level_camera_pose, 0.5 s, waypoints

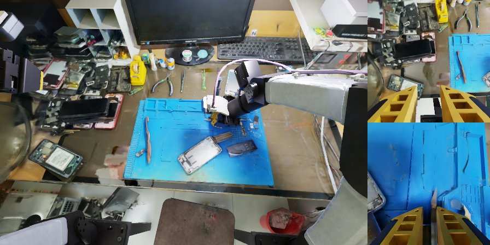R 90 527 302, -57 82 9, 0 -11 99, 13. L -312 252 237, 5 88 47, 100 -1 -8, 24. Camera 546, -2 87 48, 100 3 0
R523632326443582509500489599013 L422563309505588547600499492024

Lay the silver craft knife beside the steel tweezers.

R522634326443581510500488599012 L422563309505588547600499492025
